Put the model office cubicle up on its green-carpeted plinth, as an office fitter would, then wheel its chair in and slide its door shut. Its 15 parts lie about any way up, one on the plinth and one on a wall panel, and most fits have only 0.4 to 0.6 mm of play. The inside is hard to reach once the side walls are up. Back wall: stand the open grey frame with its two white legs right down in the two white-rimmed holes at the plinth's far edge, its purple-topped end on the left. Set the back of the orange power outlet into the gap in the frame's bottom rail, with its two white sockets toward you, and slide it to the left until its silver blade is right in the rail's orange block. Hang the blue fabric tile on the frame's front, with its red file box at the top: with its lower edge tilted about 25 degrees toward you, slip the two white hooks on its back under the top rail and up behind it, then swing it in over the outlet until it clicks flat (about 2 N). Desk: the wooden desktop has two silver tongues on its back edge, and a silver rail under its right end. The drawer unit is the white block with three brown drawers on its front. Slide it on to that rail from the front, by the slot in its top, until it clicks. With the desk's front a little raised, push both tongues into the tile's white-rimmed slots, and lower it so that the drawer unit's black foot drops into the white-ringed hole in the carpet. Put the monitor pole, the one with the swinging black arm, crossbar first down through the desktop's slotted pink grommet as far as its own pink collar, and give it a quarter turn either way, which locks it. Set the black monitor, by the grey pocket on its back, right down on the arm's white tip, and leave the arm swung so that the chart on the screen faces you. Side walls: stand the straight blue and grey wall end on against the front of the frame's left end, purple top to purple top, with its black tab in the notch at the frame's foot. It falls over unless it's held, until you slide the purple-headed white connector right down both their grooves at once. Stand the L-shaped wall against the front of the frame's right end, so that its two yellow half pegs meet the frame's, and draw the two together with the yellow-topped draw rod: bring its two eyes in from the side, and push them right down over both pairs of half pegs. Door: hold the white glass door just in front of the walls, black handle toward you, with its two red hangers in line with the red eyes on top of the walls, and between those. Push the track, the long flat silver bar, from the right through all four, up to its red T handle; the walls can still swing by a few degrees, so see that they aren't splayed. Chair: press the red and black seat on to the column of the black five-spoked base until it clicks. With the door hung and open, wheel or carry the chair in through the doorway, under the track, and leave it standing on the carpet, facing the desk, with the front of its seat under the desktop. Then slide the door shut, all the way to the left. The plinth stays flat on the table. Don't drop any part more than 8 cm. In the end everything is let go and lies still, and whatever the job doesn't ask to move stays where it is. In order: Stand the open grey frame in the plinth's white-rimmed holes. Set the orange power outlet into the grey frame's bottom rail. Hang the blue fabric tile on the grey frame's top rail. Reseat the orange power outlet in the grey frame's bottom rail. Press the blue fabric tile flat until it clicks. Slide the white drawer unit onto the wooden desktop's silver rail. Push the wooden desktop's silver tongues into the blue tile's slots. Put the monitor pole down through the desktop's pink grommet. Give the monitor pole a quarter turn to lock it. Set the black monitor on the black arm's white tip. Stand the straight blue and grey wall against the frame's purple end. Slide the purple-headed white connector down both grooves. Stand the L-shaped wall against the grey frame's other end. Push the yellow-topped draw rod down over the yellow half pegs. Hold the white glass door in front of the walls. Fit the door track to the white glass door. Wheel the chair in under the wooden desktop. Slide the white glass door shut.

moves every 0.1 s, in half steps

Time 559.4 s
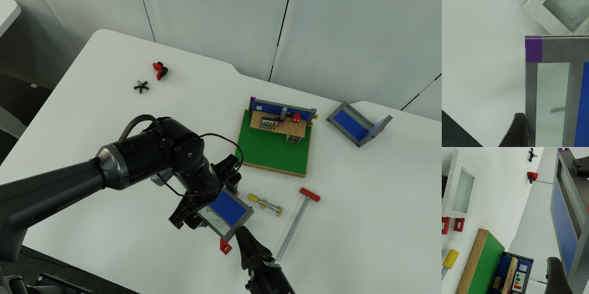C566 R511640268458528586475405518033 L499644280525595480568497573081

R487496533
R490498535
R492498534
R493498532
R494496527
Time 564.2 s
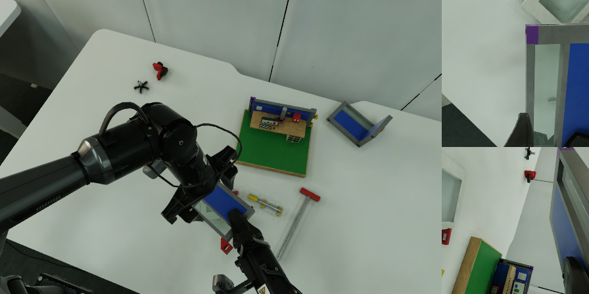C566 R507642277459527587477404519012 L497636281526595480569496572076

R547506529477526526490 L501500497499500498462
R551506530474528531490 L501500497499500498481
R550502530475530533490 L501500497499502498493
R550500530475530535490
R549500529477530534490
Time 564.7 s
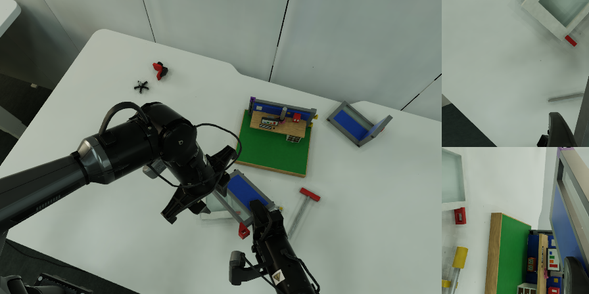C566 R519644282472536589504408538012 L497636281526595481569496572038

R550500526477530534490
R549498522479530534490 L492510501505514503500
R548498520479530534490 L482522504513530507500
R548498518482530535490 L475532506516540510500
R548498518482530535490 L469538510519546513500
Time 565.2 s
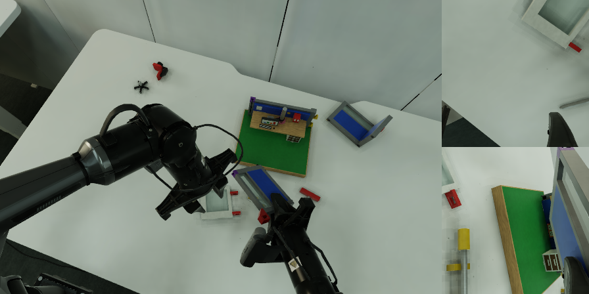C566 R530646285483543588533418547012 L494637281521596482579494562038

R545494517482530537490 L469540508517548514500
R545492515482530537490 L471542507517550514500
R542486514484530536490 L471544509515550514500
R542480514485528538490 L474542510515550514500
R540466515485528540490 L475540512513550515500
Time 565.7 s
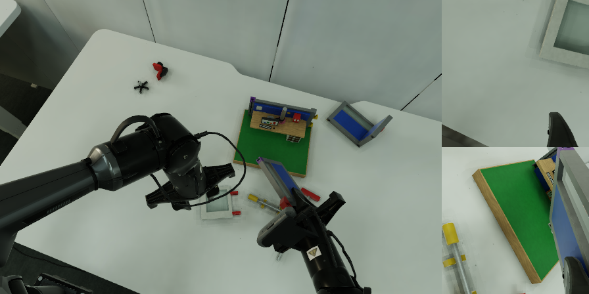C566 R539644287491550586562436545012 L489643283508599487595496532038

R538456513485526540490 L474538510513550515500
R535446510485524540490 L472536511511552515500
R535442506485524540490 L473536513511552515500
R537436499486524542490 L475534512511552515500
R537430492488524542490 L475534512509552516500
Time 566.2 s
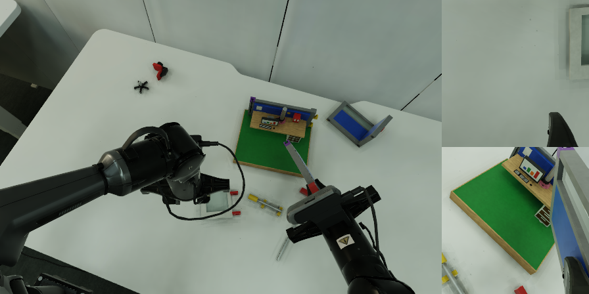C566 R547634288492556583584460536012 L484649284496600493600504498038

R536426480487524540490 L476532512507550515500
R535424470489522537490 L476530512507548515500
R523442474490516528490 L484524509506536511500
R523444467491518524490 L486522509506534511500
R530442461490520522490 L486522509504536511500
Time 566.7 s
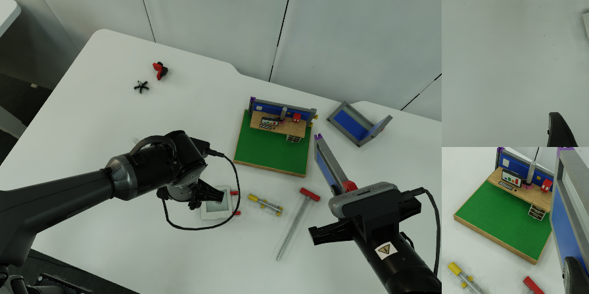C566 R554622282491559580596483523012 L480652286488599498595511472038

R532444461491520519490 L486522509504534511500
R532442454491520518490 L486522509504534511500
R532440448491522518490 L486520509504534513500
R531442444491522518490 L486520509502534514500
R531444440493524517490 L486520509502536512500
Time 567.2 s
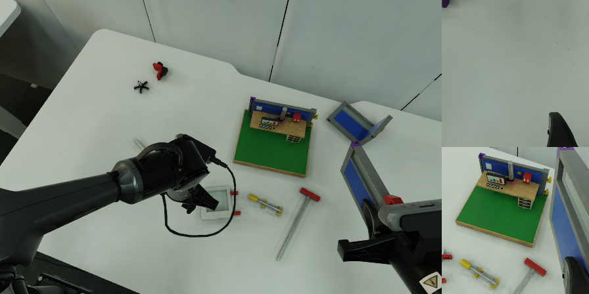C566 R560610272495563578600498508012 L477654287481598503586518452038

R529446434492526515490 L483520507502536512500
R529448432492526515490 L486520509502536512500
R523464453495518510490 L487520511500542515500
R514480477497508503490 L485522511501546516500
R506490492 L483522512500550519500
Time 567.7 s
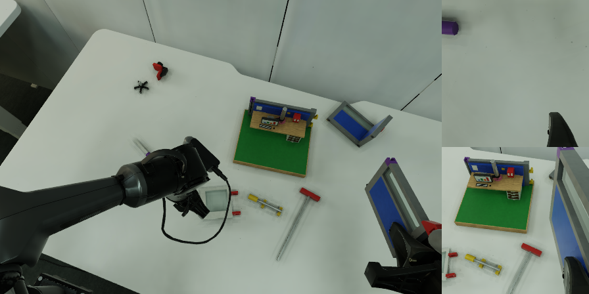C566 R564604263500565576600506494012 L474657289475596508569524432038

R503490497 L481522512500552521500
R504490499 L483520514500552521500
R504490499 L483520514498552520500
R502492499 L486520515498550520500
R499496498 L485520513496550520500
